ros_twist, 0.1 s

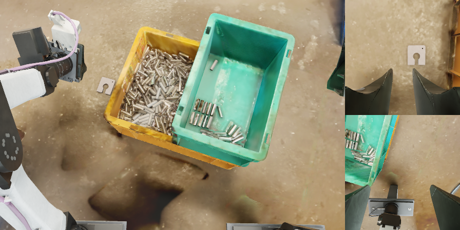R 275 -273 511, 46 2 -89, 2 -100 -1, 87. L 458 289 166, 67 -19 -72, -27 -96 0, 29. Camera 104 8 907, 27 1 -96, 2 -100 -1

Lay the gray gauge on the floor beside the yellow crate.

finished: true
